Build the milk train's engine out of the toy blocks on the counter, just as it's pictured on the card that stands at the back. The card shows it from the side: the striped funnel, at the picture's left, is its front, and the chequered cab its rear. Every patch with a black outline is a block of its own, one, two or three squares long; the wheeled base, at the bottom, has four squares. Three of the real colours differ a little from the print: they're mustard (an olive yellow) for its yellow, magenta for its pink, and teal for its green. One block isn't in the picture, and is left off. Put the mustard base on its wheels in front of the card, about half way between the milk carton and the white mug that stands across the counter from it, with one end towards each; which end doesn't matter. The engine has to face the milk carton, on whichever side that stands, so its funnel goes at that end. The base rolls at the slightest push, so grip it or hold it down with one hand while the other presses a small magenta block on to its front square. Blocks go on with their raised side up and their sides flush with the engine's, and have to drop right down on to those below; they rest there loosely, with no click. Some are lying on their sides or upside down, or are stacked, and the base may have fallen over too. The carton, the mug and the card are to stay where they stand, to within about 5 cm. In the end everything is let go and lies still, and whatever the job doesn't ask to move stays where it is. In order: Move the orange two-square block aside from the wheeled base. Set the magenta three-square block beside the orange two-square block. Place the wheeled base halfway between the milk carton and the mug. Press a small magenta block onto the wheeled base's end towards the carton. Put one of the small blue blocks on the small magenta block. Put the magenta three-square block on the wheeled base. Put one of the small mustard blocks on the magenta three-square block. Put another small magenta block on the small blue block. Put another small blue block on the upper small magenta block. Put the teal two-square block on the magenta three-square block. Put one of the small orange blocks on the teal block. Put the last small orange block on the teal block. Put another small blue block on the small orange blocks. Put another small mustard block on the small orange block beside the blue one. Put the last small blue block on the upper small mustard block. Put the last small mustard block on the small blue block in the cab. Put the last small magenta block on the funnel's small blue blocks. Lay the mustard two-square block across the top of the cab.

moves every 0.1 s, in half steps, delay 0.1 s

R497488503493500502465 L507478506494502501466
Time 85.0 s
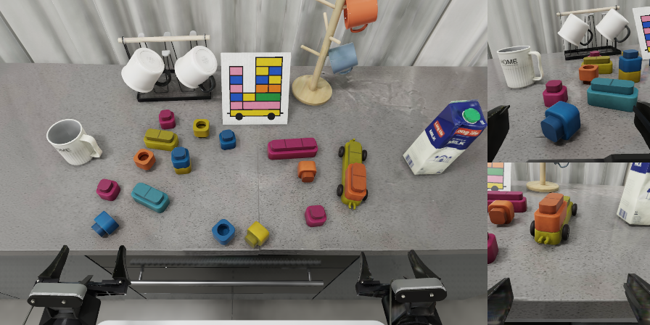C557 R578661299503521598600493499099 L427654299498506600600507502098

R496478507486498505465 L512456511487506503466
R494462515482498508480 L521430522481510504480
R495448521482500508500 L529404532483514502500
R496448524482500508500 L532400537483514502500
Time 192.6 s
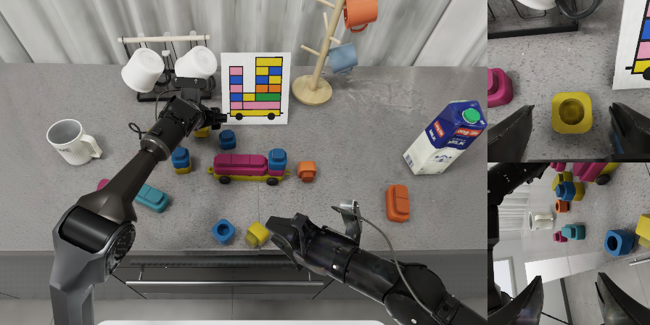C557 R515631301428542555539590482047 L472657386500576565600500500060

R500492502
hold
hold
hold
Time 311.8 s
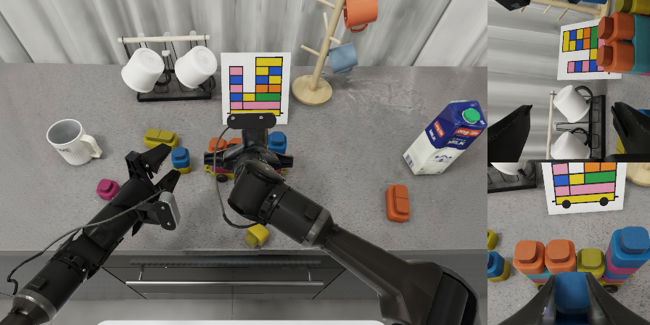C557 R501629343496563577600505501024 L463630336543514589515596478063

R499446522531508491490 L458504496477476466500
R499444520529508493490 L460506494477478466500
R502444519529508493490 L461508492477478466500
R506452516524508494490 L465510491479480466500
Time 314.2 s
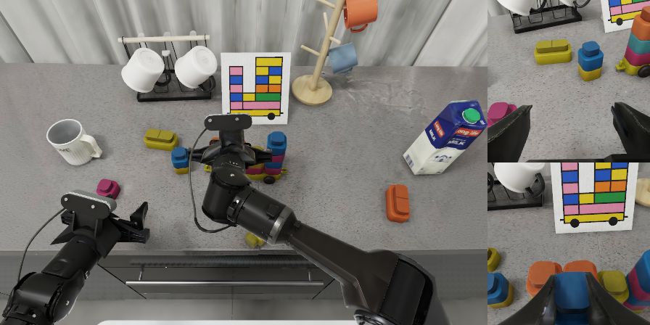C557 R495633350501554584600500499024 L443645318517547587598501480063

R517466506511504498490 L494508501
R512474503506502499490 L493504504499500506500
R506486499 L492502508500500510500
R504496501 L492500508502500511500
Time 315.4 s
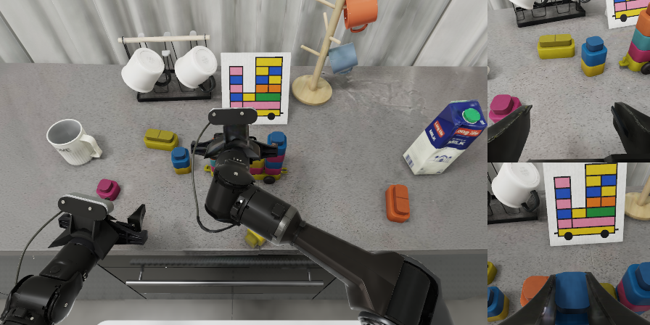C557 R497628350502550586600500497024 L442645318516547587598503481063

hold
hold
hold
R499510514
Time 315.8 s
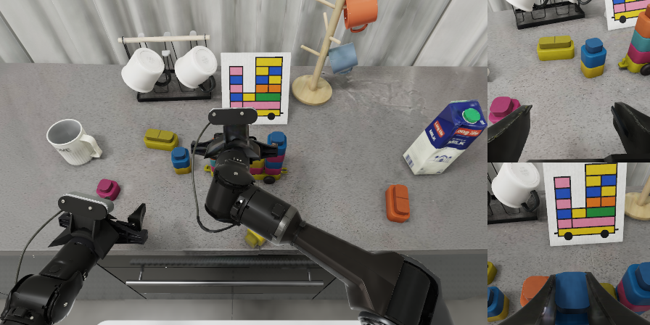C557 R497628350502550586600500497024 L442645318516547587598502481063

R498516526
R498518533500498498490
R493518527
R492514523
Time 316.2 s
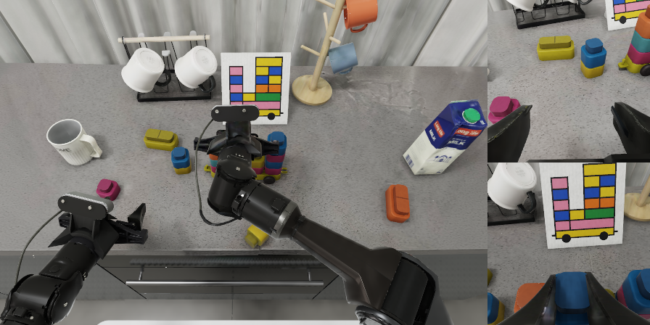C557 R498630354503550586600500496024 L442645318516547587598502481064

R491510518
R493508519
R494508517
R493506513
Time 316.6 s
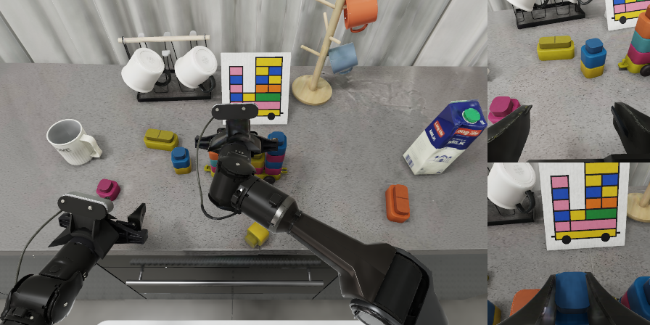C557 R498632357503550586600499497024 L442645318516547587598502481064

R494508507502498500490
R495510503503498503490
R496510501
R498506501
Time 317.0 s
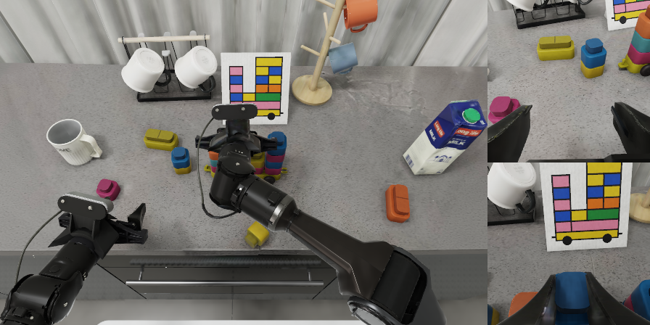C557 R498634358502550587600500497024 L442645318516547587598502481064

hold
R500496500
R500496498
R500496498
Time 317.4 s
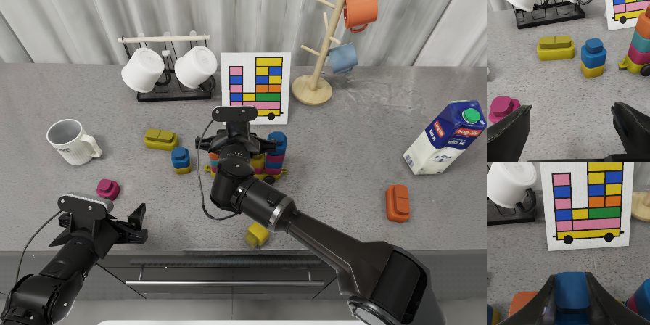C557 R498635358502549587600500498024 L442645318516547587598502481064

R500494498
R500494500
hold
hold
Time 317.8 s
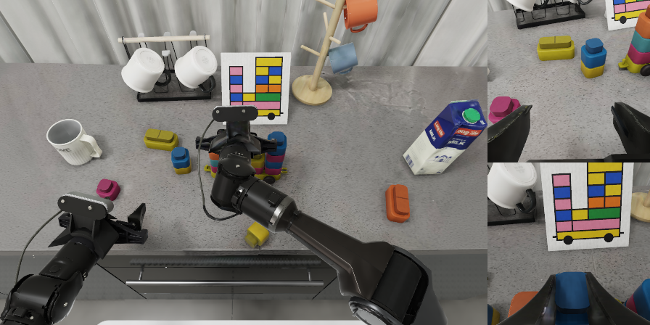C557 R498634358502549587600500498024 L442645318516547587598502481064

hold
R498506501500500498490
R496512501
R495516503497500497490
R493522502
R496526501
R496530501498500500490
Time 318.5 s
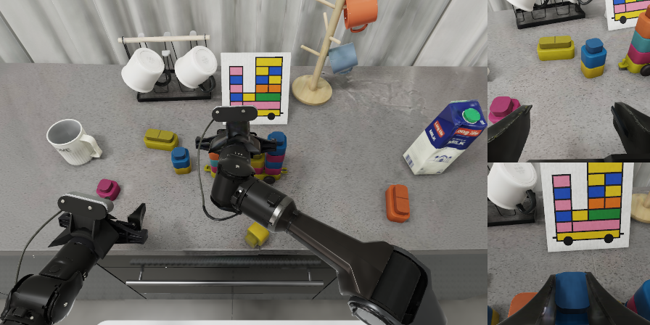C557 R498634358502549587600500498024 L442645318516547587598502481064

R498526500
R498520500
R498512500
R498508500
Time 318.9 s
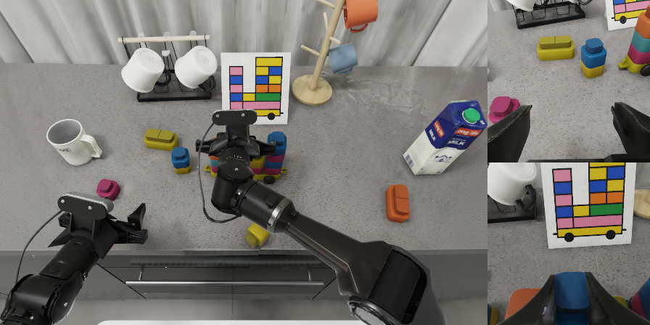C557 R497637358502549587600501498024 L442645318516547587598502481064

R500510500
R500510500
R500508500
R498508500
R498506500
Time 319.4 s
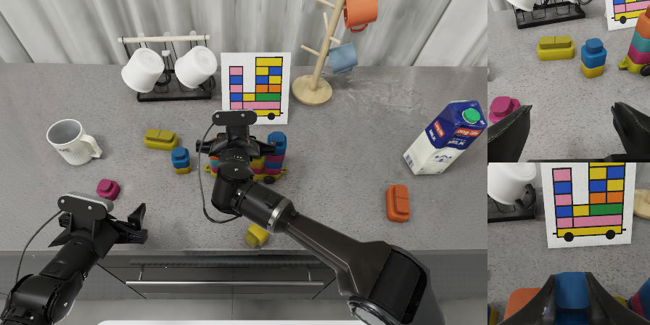C557 R497637358502549587600500498024 L442645318516547587598502481064

R498506500
hold
hold
hold
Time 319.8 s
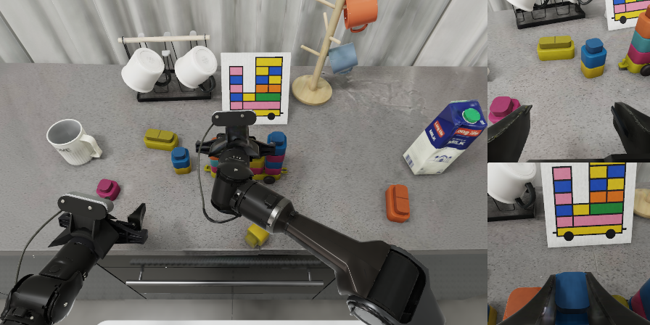C557 R497638358502549587600500498024 L442645318516547587598502481064

R500502500500500500521 L516500504494506501484
R500500500500500500521 L532502506490510500484
R500492500500500500517 L556504505481518502491
R500484500 L573508503475522502500
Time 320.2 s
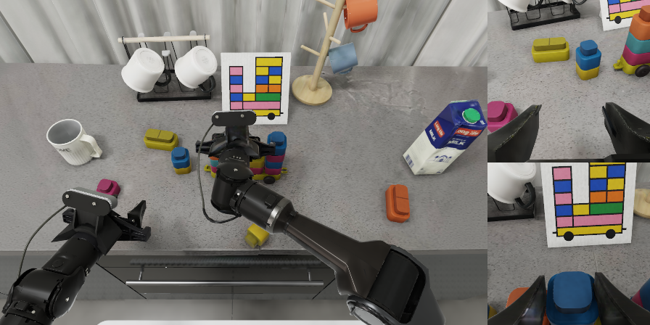C557 R497638358502549587600500498044 L446644320520550584597501476048

R499466485 L581510499470524505500
R499452471 L583514496470526505500
R501458471 L558510491478518505500
R529462472494494499500 L555510487478516505500
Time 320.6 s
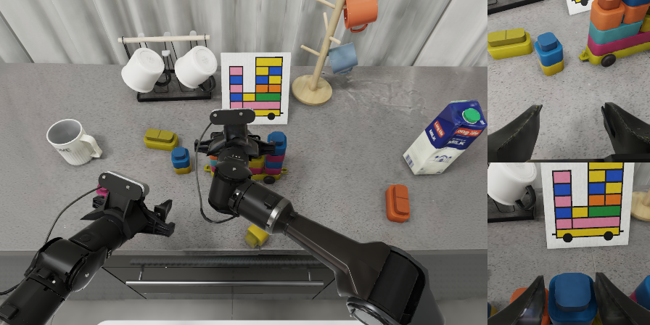C557 R497634356503549587600498498044 L460645321529562573593499463048

R560468475488488497500 L560510482478518507500
R571476480485488494500 L558510481478516507500
R576488485486486497500 L555510478480516507500
R574500483486482499500 L552510473481514510500
